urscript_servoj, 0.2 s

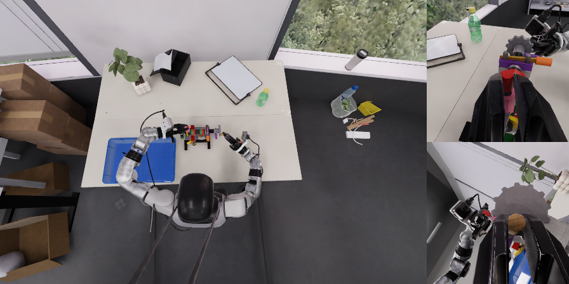R joints -26 -32 -5 17 92 50 43, 338 -102 172, 54 77 34, 49 4 -87, 13. L joints -76 79 -57 4 -81 14 -48, 339 83 246, 33 -90 -29, -94 -35 0, 10. Camera 19 -43 1053, 30 0 -95, 3 -100 1
servoj([-0.4578, -0.5587, -0.0920, 0.3017, 1.6067, 0.8811, 0.7466]) # right
rq_move(215) # right
servoj([-1.3257, 1.3725, -0.9961, 0.0739, -1.4135, 0.2425, -0.8431]) # left
rq_move(224) # left

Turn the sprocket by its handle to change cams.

rq_move(255) # right
servoj([-1.3213, 1.3748, -0.9983, 0.0707, -1.4049, 0.2412, -0.8409]) # left
rq_move(255) # left
